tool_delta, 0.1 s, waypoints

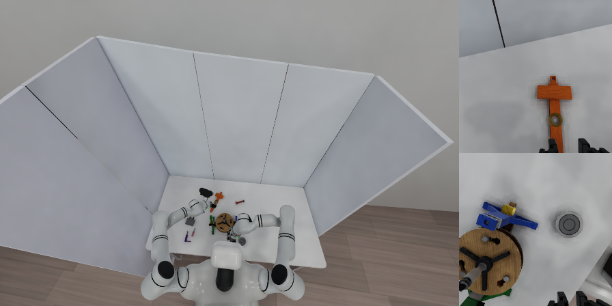R -21 1194 269, -22 98 -3, 42 6 -91, 19. L -150 1260 539, 21 88 43, 91 -2 -41, 33. Camera 1334, -1 77 63, 100 2 0

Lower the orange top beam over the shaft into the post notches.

R500500500499500500501 L499498512500500500500
